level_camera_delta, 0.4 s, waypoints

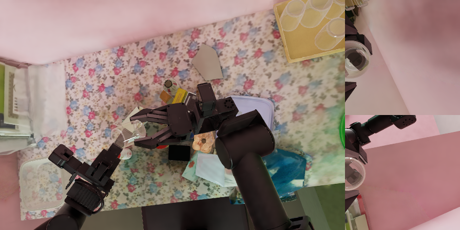R -206 548 31, -92 -34 -19, -29 26 92, 48. L -248 559 10, 65 -34 68, 4 -87 -48, 69. Camera 870, -22 97 12, 98 22 0

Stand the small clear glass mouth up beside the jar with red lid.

R500500500500500500487 L507495508500500500501
